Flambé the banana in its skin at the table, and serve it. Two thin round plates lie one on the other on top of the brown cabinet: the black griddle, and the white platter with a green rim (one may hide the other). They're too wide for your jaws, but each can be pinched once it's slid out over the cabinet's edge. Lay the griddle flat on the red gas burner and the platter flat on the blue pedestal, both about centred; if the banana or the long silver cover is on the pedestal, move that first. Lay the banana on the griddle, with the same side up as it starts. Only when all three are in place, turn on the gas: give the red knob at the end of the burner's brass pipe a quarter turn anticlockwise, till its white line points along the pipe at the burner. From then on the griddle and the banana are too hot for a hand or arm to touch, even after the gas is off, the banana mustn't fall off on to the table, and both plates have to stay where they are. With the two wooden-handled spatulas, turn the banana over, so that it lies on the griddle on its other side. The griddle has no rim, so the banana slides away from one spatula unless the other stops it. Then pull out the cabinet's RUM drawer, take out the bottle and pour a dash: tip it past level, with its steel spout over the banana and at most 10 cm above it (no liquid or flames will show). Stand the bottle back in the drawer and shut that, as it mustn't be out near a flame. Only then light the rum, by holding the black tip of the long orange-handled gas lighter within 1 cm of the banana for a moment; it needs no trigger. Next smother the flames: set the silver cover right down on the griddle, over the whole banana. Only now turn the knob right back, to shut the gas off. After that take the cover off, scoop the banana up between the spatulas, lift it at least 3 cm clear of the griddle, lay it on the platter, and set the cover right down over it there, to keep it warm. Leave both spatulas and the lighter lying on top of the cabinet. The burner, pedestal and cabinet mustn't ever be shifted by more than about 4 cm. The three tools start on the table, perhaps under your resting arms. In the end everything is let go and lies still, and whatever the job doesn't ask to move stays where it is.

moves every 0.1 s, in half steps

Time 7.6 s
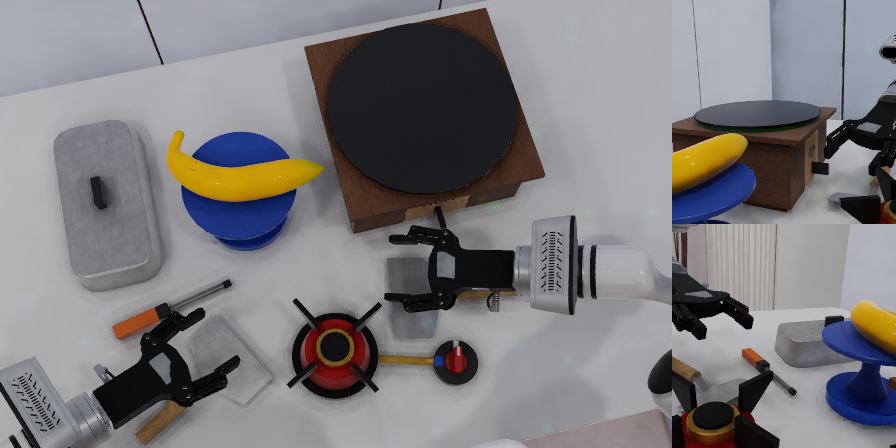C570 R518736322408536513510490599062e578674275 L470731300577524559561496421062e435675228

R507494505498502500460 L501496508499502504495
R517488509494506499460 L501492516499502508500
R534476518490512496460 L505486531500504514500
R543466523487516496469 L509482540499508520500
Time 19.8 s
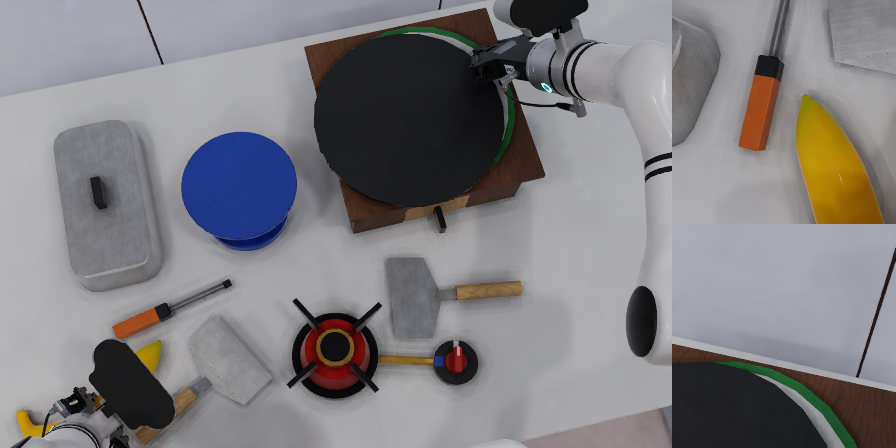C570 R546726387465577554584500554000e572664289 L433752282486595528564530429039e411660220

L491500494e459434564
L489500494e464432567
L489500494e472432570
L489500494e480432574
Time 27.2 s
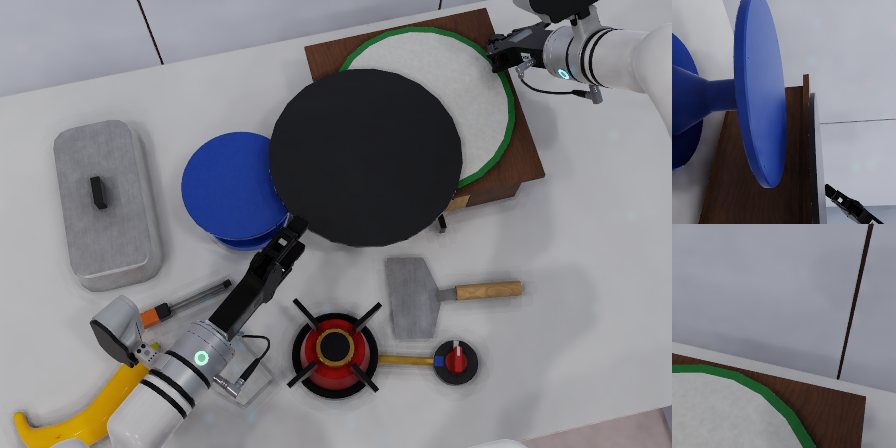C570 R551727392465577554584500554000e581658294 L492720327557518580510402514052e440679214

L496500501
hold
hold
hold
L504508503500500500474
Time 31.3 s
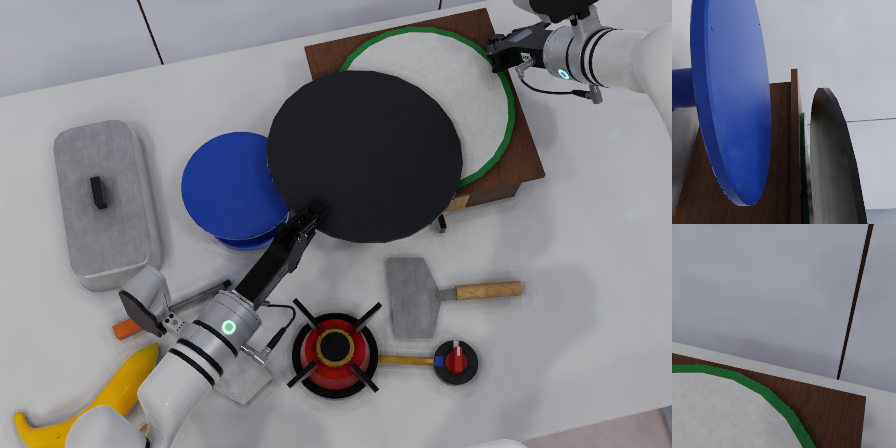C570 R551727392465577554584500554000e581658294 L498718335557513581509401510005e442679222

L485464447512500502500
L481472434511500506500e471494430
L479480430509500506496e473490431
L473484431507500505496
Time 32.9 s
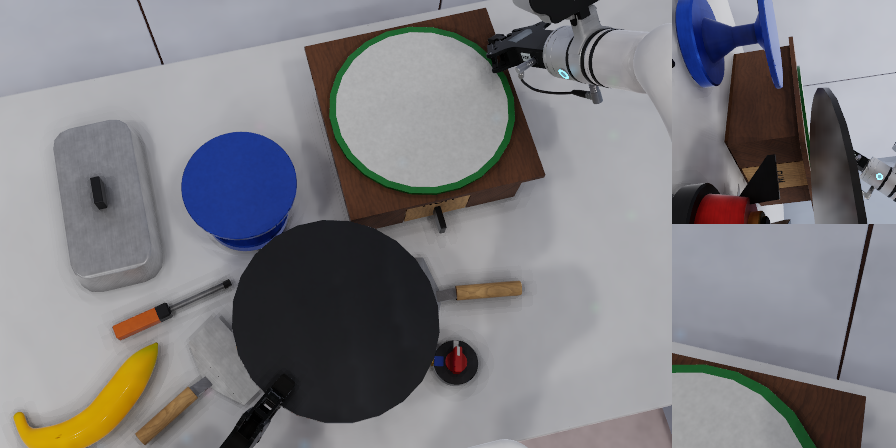C570 R551727392465577554584500554000e581658294 L490722287559512580512401506005e439672187

L502508476497500491496
L502510476499500492496
L502516474497500493496
L504502487499500492496
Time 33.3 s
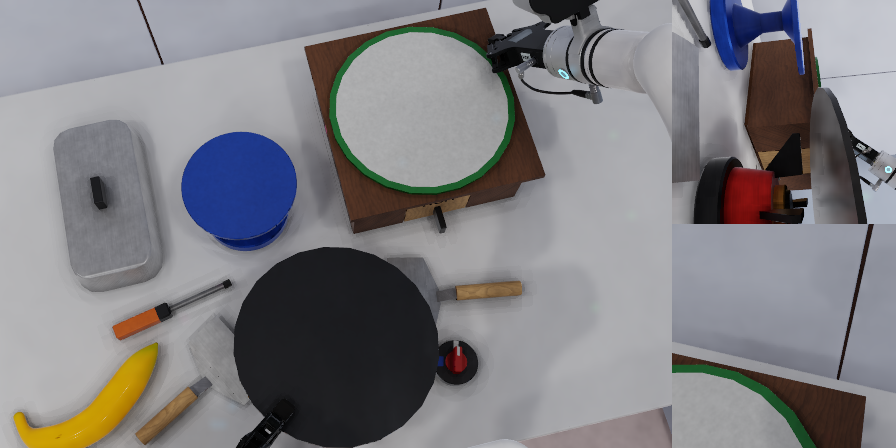C570 R551727392465577554584500554000e581658294 L490727281560513579509401509005e440672187

L503502494
L504502501
L503500505
L503502505
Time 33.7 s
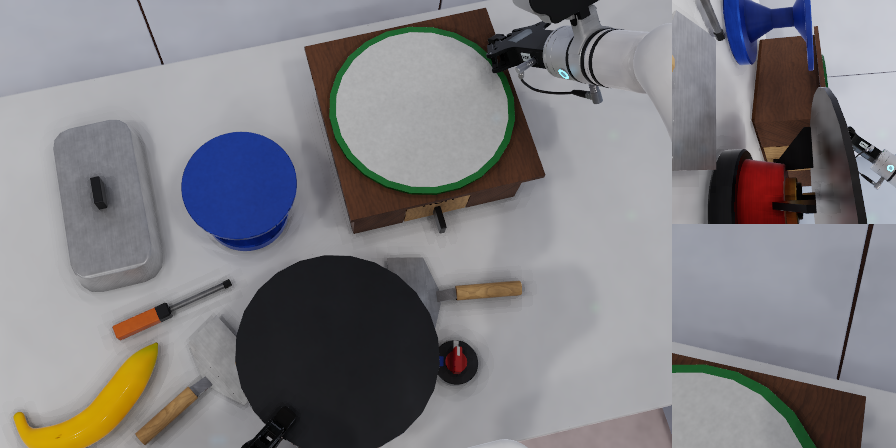C570 R551727392465577554584500554000e581658294 L490729280560511579507401509005e441673189

L501500504
L501502504
L500506502
L502508502
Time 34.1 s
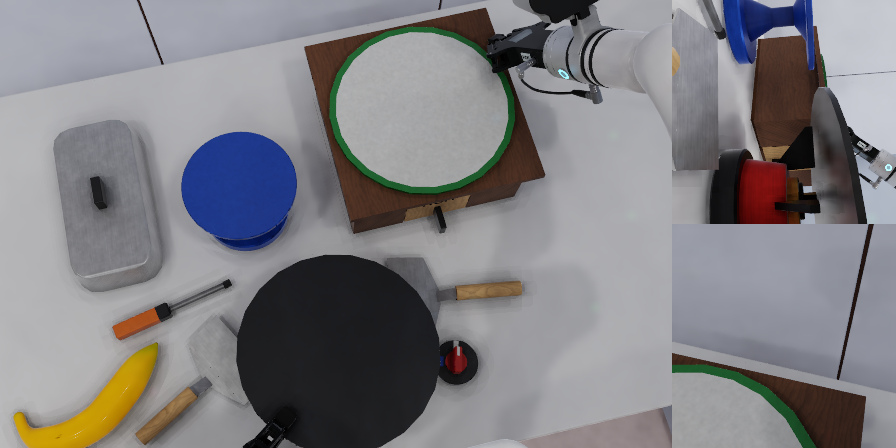C570 R551727392465577554584500554000e581658294 L490730280560510579506401508005e442674191

L502508502
L500508502
L498506502
L498506502
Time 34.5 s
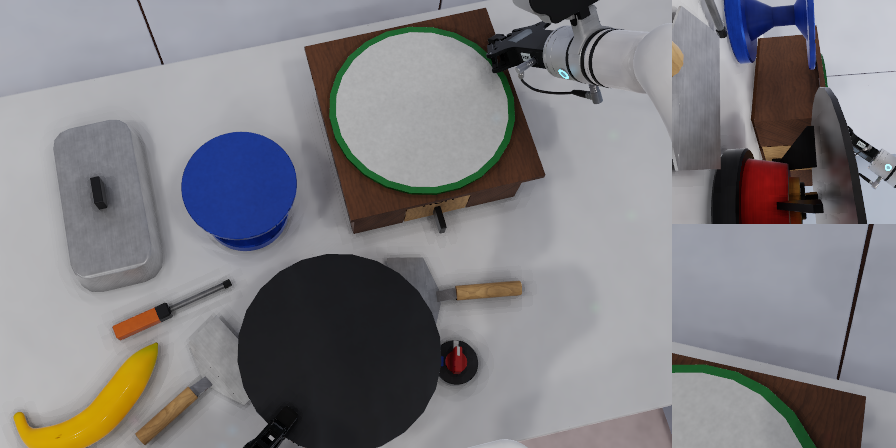C570 R551727392465577554584500554000e581658294 L491731281560510579506400507005e442675192

L498506502
L498506502
L498504502
L498504502
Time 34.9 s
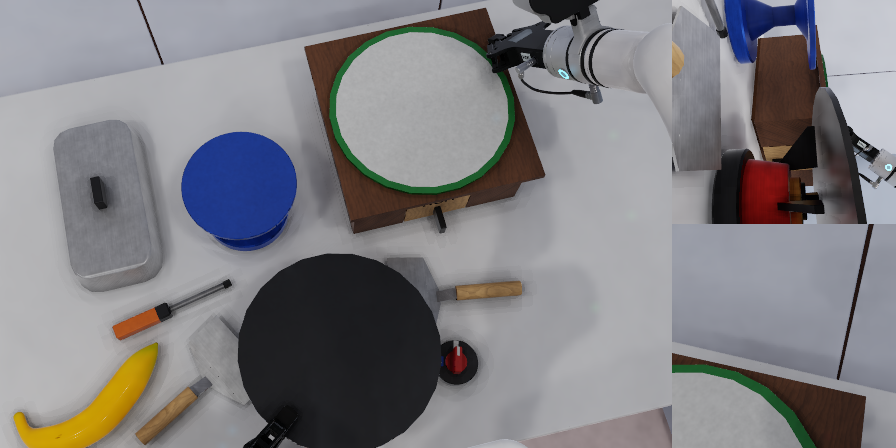C570 R551727392465577554584500554000e581658294 L491731281560510579506400507005e442675192

hold
hold
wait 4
L500500500500500500521
L500500500500500500521
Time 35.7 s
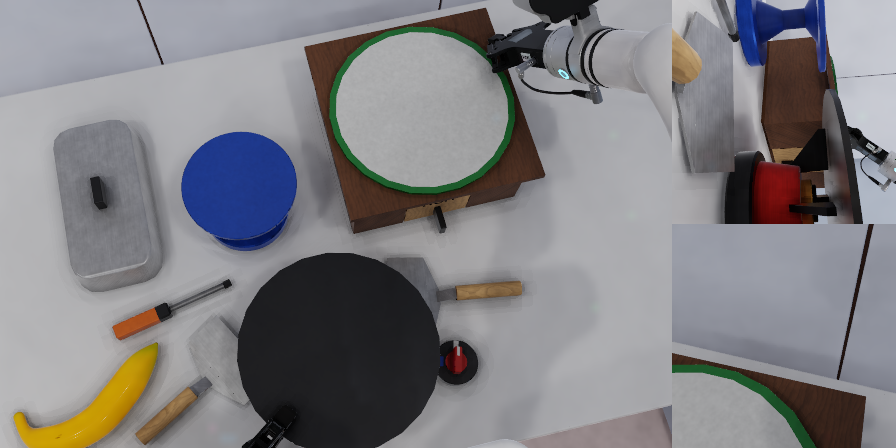C570 R551727392465577554584500554000e581658294 L490733281560512579507401509016e442675192

L504490501502500498517
L506486501
L504494499
L502496498
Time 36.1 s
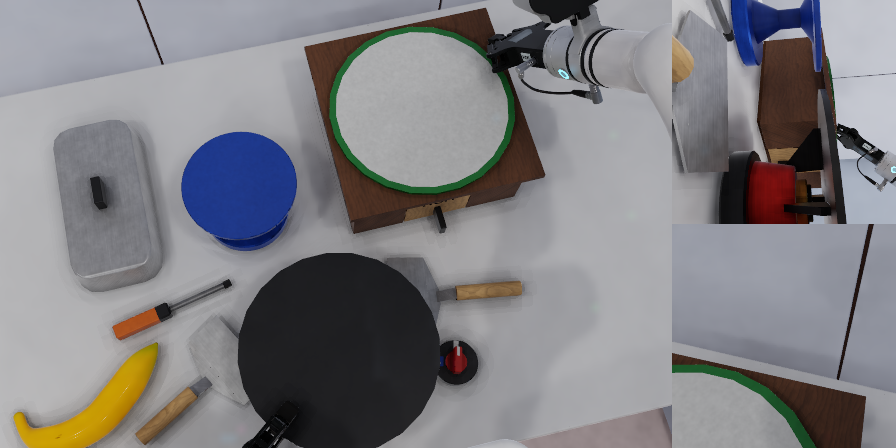C570 R551727392465577554584500554000e581658294 L490732281560511579507401509026e442675192

hold
R498500498 L502500500
R495500495 L502504500
R489504490 L496508497
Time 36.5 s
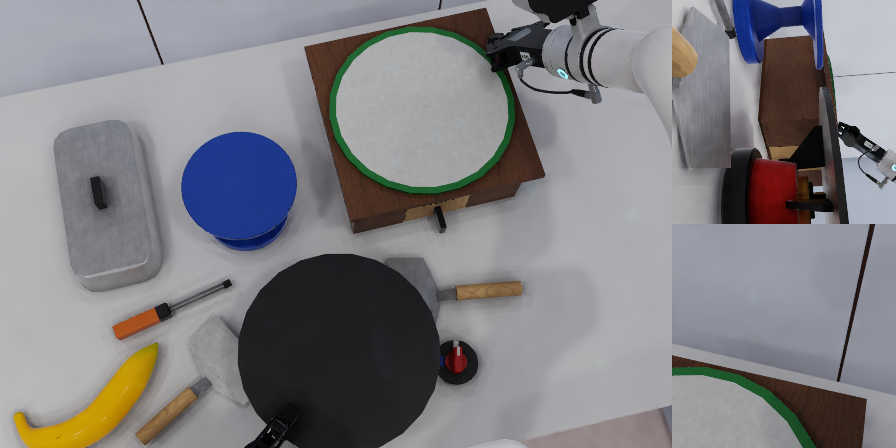C570 R550727392465576554585500553000e580658293 L490732280560511579507401509026e442675192

R488506486 L493510495
R485504483 L481506481
R481504481 L474498471
R472504475 L456484472
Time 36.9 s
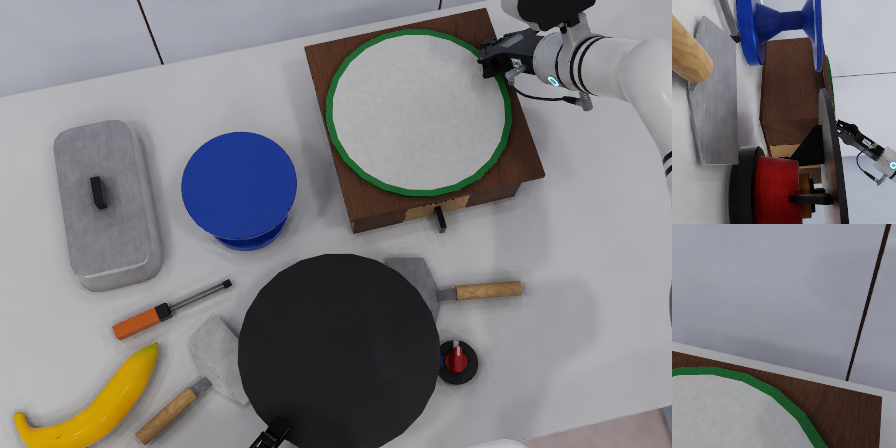C570 R547726389466576555585500553000e580662290 L487732276560510579506400508026e440674192

R466508470 L445470477
R467508468 L444456495498500502500
R470508471 L448452509495502503500
R477506478 L460462511
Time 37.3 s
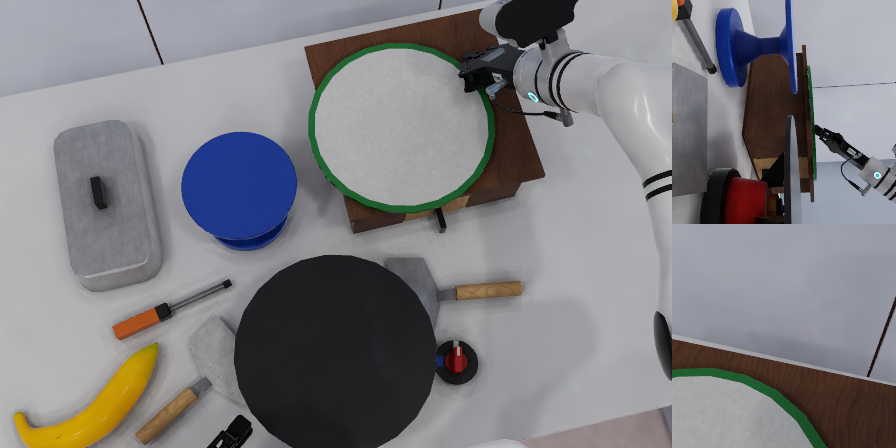C570 R542727385466576555585500553000e578666286 L478723277561511578506401509026e433669185

R476506476 L473476530497502506500
R472504475 L485478554495502505500
R477506478 L492480547
R479506480 L502496547499502504500
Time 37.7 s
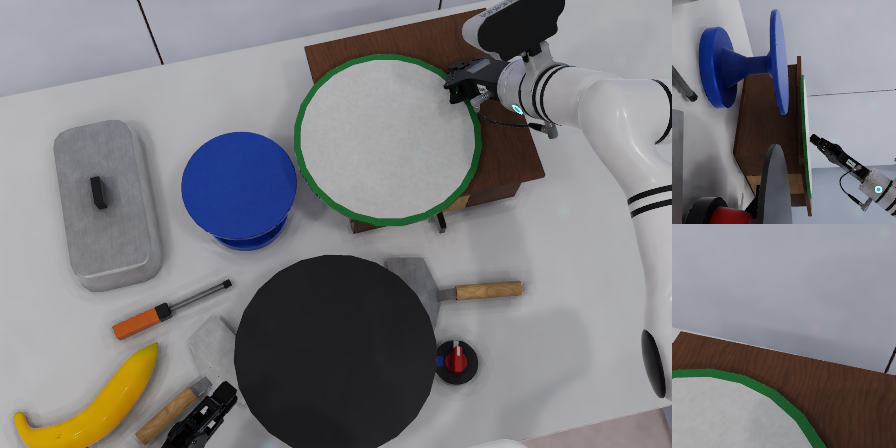C570 R538727381466576555585500553000e576669283 L475719285562514578508401511026e428666187

R481506481 L510504561497504504500
R475504478 L520498574497506504500
R485504483e510506491 L515498545
R485504483e511504494 L515500545499502504500
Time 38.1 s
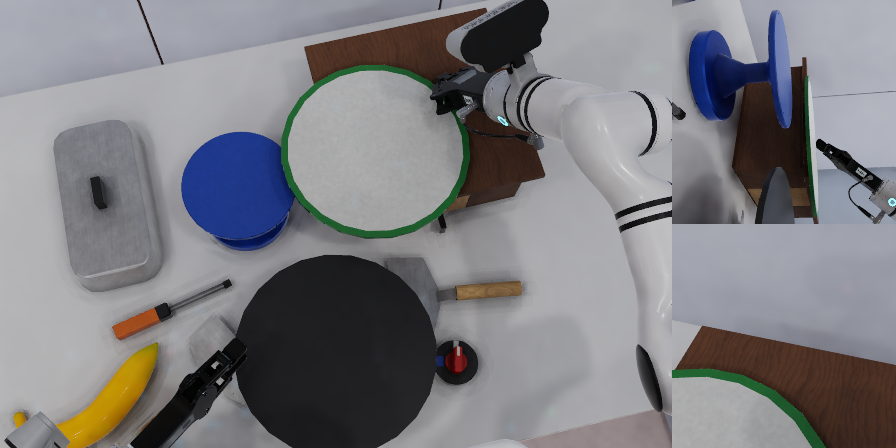C570 R534727378465577554584500554000e575670281 L477719296563517576511401513026e425668195

R486502486 L516506560497502504500
R483502483 L524498575499504504500
R482502485 L516500547
R486504486 L516500547498504502500
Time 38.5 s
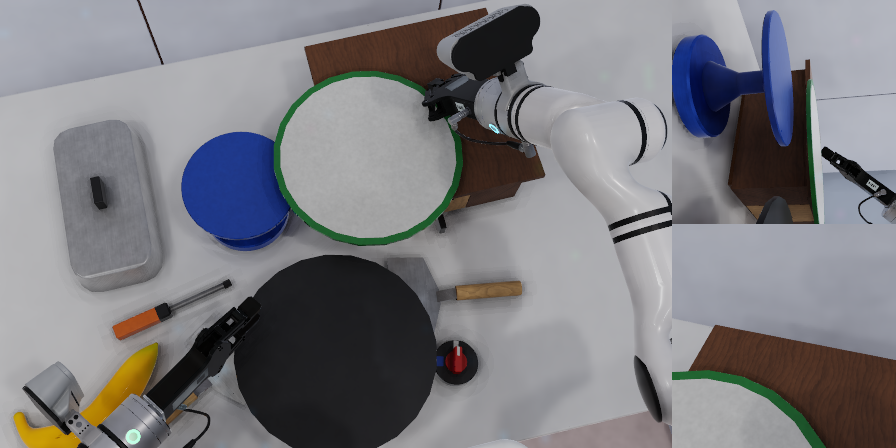C570 R531727376466576555585500553000e576671280 L480720307564520574513402515026e424670204

R486502487e513500496 L516506560496504501500
R484504485e516500499 L522498575499504504500
R495502491 L516498549
R501502496 L516498549500502502500
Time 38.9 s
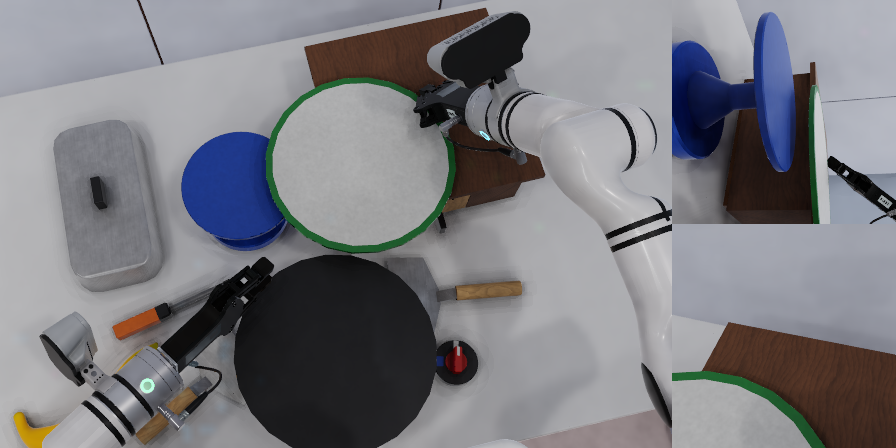C570 R529727374465576554584500554000e577671279 L483721318565522573515402516026e423671214

L516504562495504503500
L517496556
R517494509e524488514 L514494537e510502534
R535486522e535478522 L510500528
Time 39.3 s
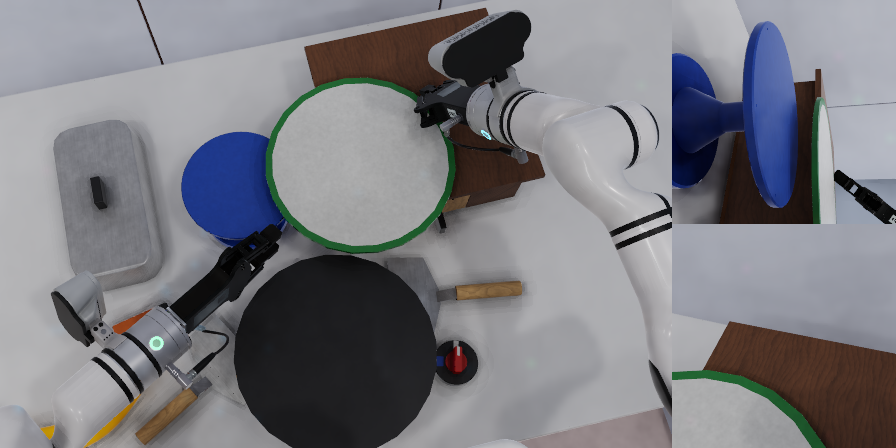C570 R530727375465577553584501554000e579670280 L485721327566524571516403518026e424671223

R553468525 L509500518
R545456520 L505498507
R535458510
R532470505
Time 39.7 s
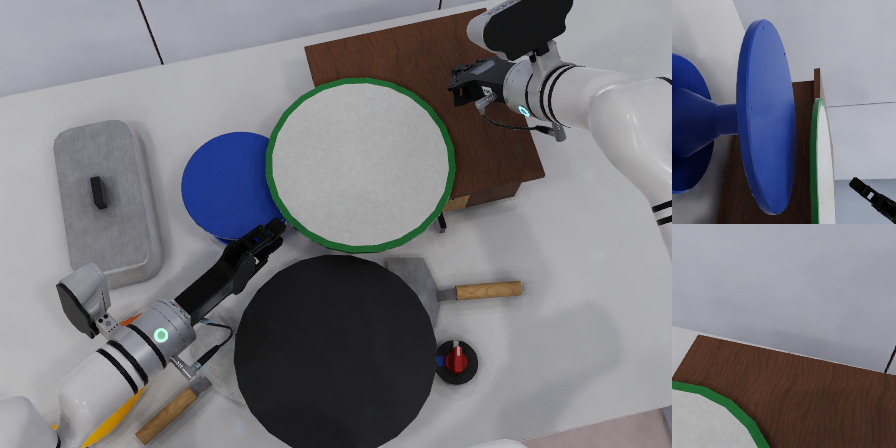C570 R539720378465577554584500554000e585667283 L486721328566524571516403517026e425671225

R523476506
R518480503
R514482500
R512484500
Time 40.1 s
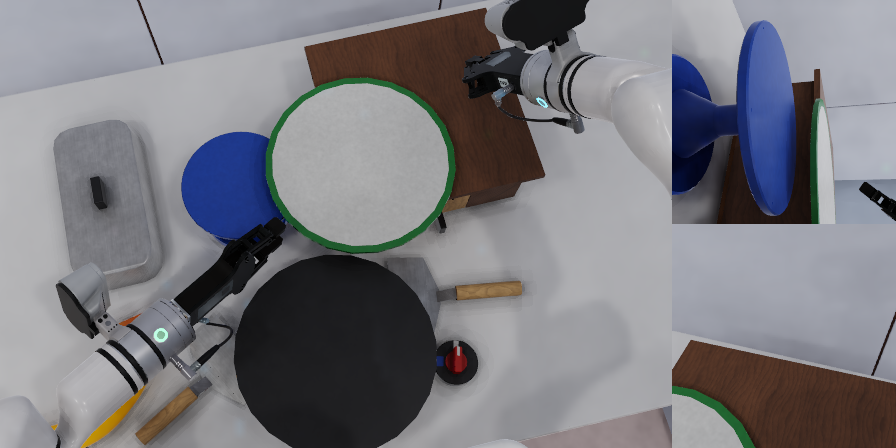C570 R542717378465577554584500554000e587666284 L486721328566524571516403517026e425671225

R510486500
R508486501
R508488501
R510488500
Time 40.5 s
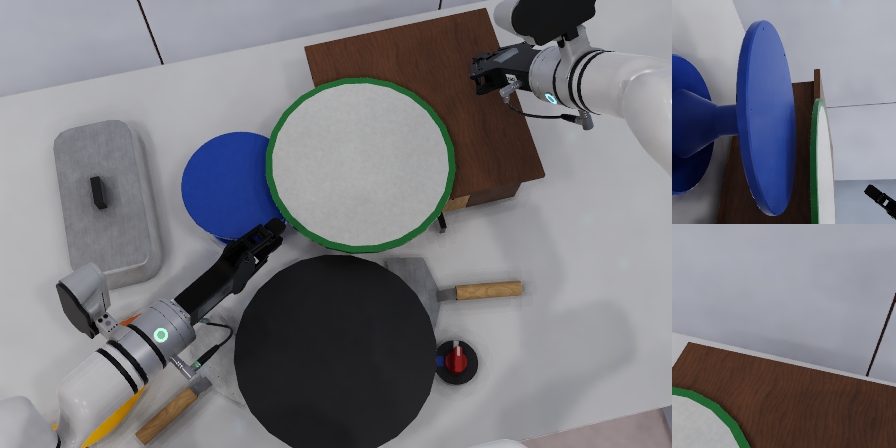C570 R543715378465577554584500554000e588665284 L486721328566524571516403517026e425671225

R508488499
R504494501
R502496502
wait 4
L504508503498502500500
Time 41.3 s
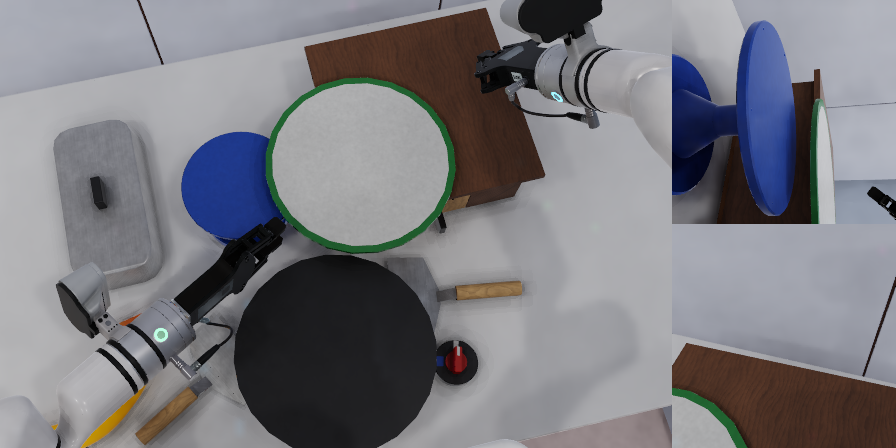C570 R544714378465577554584500554000e589665284 L486721328566524571516403518026e426671226

L507518505498504500500
L516522511500506500500
L524524516502506500500
L529514521
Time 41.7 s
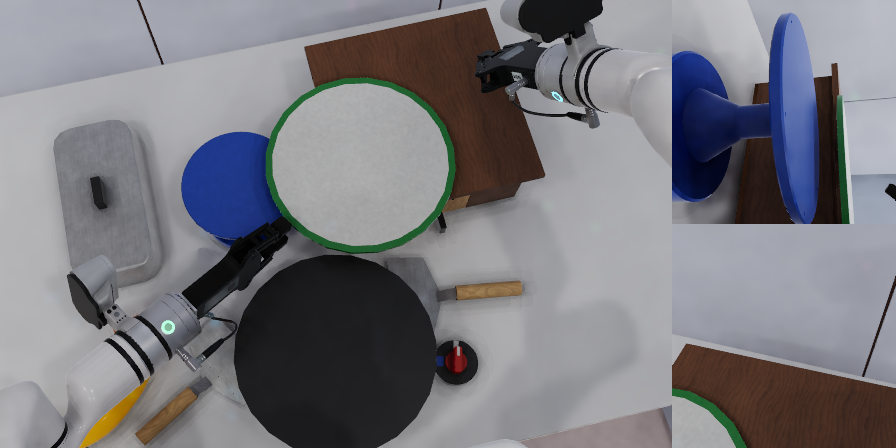C570 R544714378465577554584500554000e589665284 L488727331568525569518403518026e430672232

L529504519
L520496514
L514500511
L512502512
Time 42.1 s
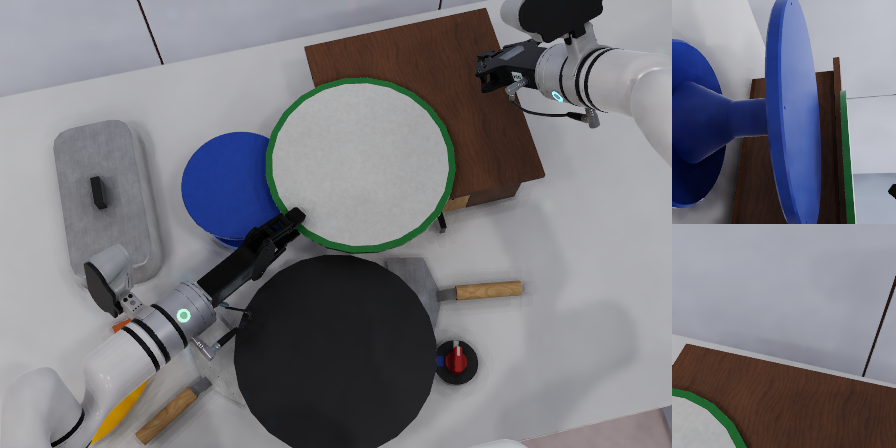C570 R544714378465577554584500554000e589665284 L492728334568525569518403517026e433672236

L514500511
L512498510
L507498505
L509500506
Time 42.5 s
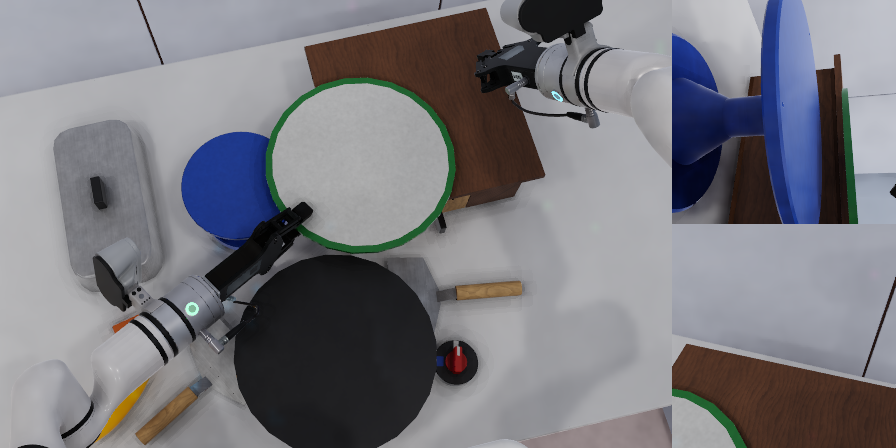C570 R544714378465577554584500554000e589665284 L494728335568525569518403517026e435672238

L511500508
L509498508
L506498503
hold
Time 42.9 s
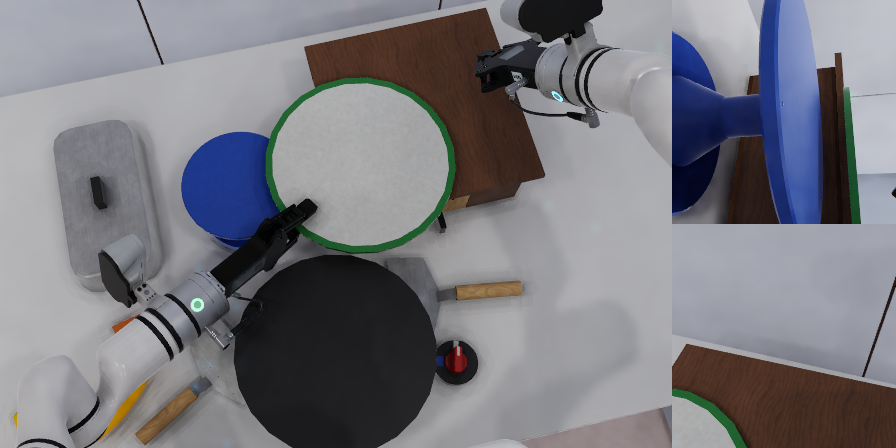C570 R544714378465577554584500554000e589665284 L495728336568525569518403517026e436672239

hold
hold
hold
L500498500500500500474
L500498500500500500474
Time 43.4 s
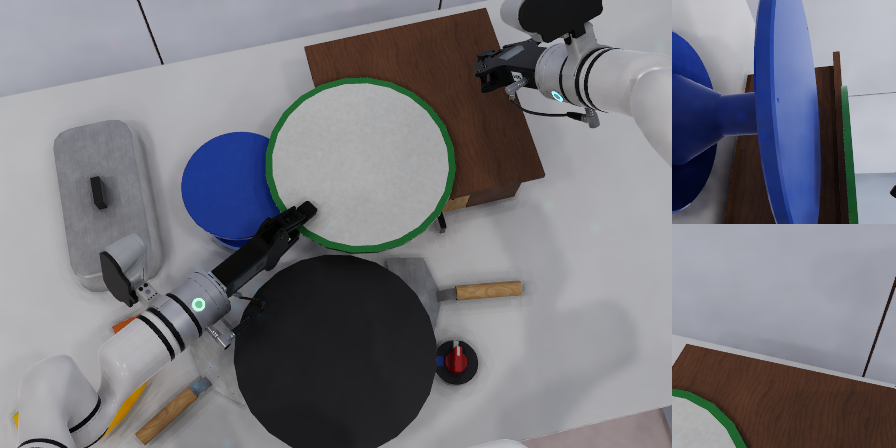C570 R544714378465577554584500554000e589665284 L495728337569524569517403517013e437672239

L498500500500500500485
L496504499498500500490
L496504499498500500490
L498504500500500502490
